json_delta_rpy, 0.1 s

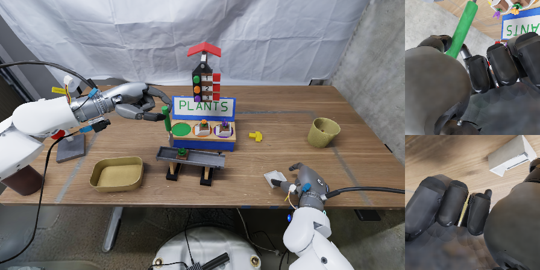R 384 -245 45, 40 14 -91, -50 86 -8, 69, tips -79 -126 220, -79 -209 222, -31 -144 124, -10 -148 122, 4 -150 110. L 427 127 285, -21 -83 -52, 97 -25 1, 13, tips -47 149 222, -46 172 223, -23 143 133, -4 147 129, 10 155 118. Camera 42 15 612, 69 3 -73, 3 -100 -1

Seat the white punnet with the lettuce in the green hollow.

{"right": {"position": {"x": -0.8, "y": -0.7, "z": -0.1}, "rotation": {"roll": -0.3, "pitch": -0.5, "yaw": -3.5}, "grip": 0.76}, "left": {"grip": 0.00}}
